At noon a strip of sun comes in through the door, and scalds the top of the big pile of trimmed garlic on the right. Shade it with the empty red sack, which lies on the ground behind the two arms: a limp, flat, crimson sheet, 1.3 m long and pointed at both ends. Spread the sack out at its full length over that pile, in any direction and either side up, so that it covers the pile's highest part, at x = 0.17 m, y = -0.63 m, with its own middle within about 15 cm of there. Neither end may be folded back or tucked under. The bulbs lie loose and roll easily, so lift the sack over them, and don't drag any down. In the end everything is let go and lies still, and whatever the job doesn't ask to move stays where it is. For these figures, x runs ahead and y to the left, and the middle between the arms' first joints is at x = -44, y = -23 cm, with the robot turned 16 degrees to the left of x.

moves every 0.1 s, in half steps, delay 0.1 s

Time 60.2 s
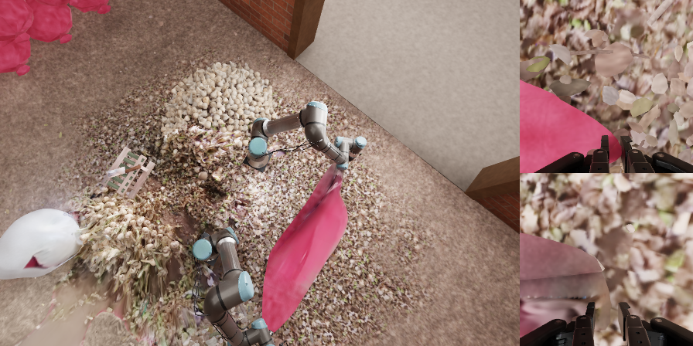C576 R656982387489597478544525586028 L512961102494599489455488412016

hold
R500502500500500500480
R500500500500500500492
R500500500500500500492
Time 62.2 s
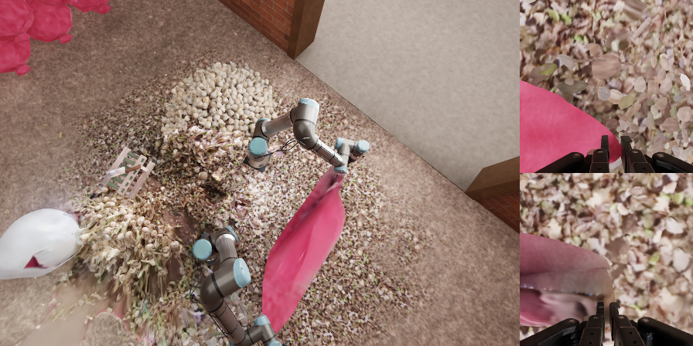C576 R654955383498600498545503589009 L514939106490597480456477413016

R491346480530500483492 L512388521486500508490
R489340481530500483492 L513382523486500508490
R488322479533500482492 L514368524483500507490
R490356483528500484492 L511394519485500506490
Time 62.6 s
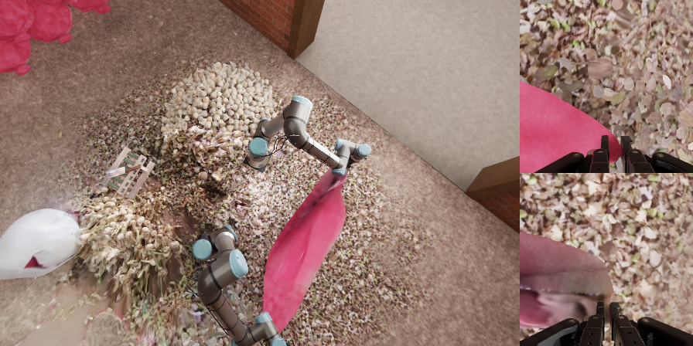C576 R653935380505599513545486588009 L515923109486595473457470415016

R491346480530500483492 L509388525485500506490
R492338477530500483492 L508384530486500508490
R493322472531504482492 L497382561486502508490
R495356475524504486492 L496406555488502507490
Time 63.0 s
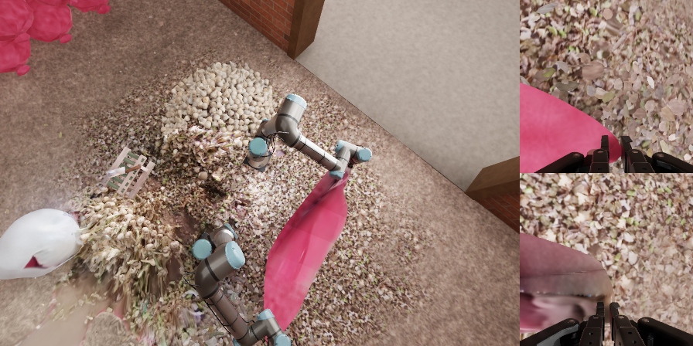C576 R652919378511597524544474586009 L516911112484593468457464417016

R498350471522506486492 L487410580488506507490
R500382475516506489492 L485436575491506505490
R500402479511506491492 L484452571493506504490
R502424483508504493492 L484466562497506502490
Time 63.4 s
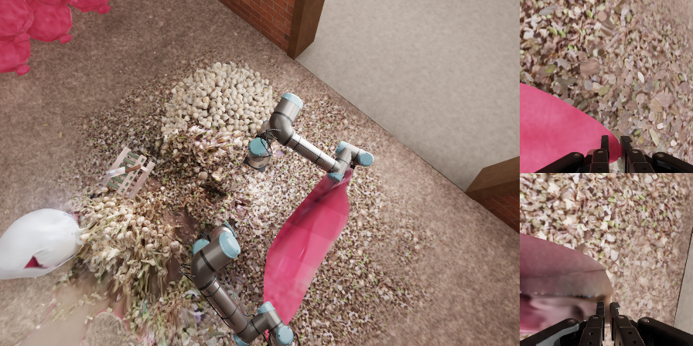C576 R651902375517593533544463582009 L515900120481591464457459420016

R501438486506504494492 L485476554
R501448486505504497492 L485482552498504501490
R502452487505504497492 L486484549
R502454487505504497492 L488486548497504502490
